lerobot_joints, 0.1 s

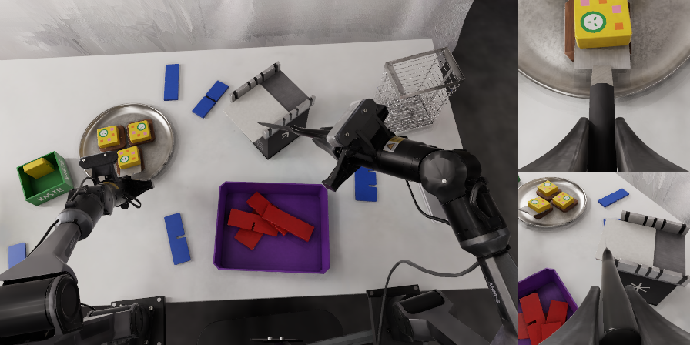R joints 16 67 -65 38 49 -54, 290 -113 339, 55 61 -57, 79 -61 11, 16. L joints 12 86 -36 2 17 -7, 309 336 80, 44 9 -89, 20 -98 1, 18. Camera -2 0 906, 38 1 -93, -4 -100 -2
{"right_j1.pos": 16.3, "right_j2.pos": 66.6, "right_j3.pos": -64.9, "right_j4.pos": 38.3, "right_j5.pos": 49.2, "right_j6.pos": -54.3, "right_grip.pos": 16, "left_j1.pos": 12.0, "left_j2.pos": 86.4, "left_j3.pos": -35.6, "left_j4.pos": 1.6, "left_j5.pos": 17.4, "left_j6.pos": -6.6, "left_grip.pos": 18}

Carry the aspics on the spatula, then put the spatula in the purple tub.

{"right_j1.pos": 18.9, "right_j2.pos": 59.8, "right_j3.pos": -53.3, "right_j4.pos": 46.6, "right_j5.pos": 53.4, "right_j6.pos": -68.5, "right_grip.pos": 0, "left_j1.pos": 12.7, "left_j2.pos": 87.4, "left_j3.pos": -39.4, "left_j4.pos": -0.2, "left_j5.pos": 24.8, "left_j6.pos": -4.8, "left_grip.pos": 0}
